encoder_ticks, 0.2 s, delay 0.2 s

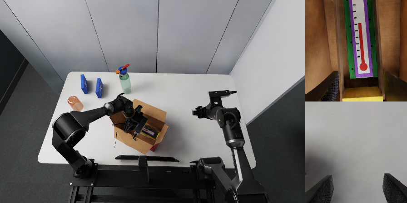R joints 4 52 -51 0 61 0, 227 -291 263, 55 3 -83, 7 -100 1, 59. L joints -43 99 -62 -13 50 82, 222 52 99, 0 -19 -98, -90 43 -8, 51. Camera -158 -40 978, 51 1 -86, 2 -100 0
2099,2640,1467,2044,2738,2051,59,1562,3173,1346,1899,2621,2979,51

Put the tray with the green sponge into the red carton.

2099,2640,1467,2044,2738,2051,60,1569,3221,1340,1886,2628,2989,47
